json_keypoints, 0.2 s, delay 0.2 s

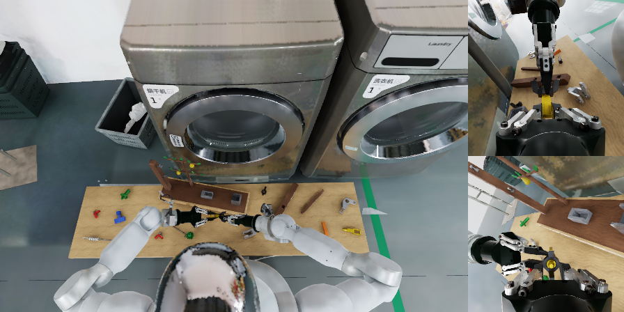R 383 27 274, 29 83 -48, 32 -56 -77, 24. L 393 51 263, 12 -91 -39, -90 6 -43, 14. Camera 41 -41 1491, 47 1 -88, -3 -100 -2
{"right": {"points": [348.0, -72.0, 331.0, 376.0, 39.8, 290.7, 390.1, 15.1, 256.5]}, "left": {"points": [378.0, 160.4, 309.5, 377.4, 51.9, 255.5, 408.2, 49.9, 270.0]}}

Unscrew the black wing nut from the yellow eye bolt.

{"right": {"points": [348.7, -72.1, 330.2, 377.2, 32.9, 278.7, 388.5, 21.9, 266.4]}, "left": {"points": [377.9, 160.3, 309.2, 383.4, 51.4, 258.2, 401.4, 50.1, 266.7]}}
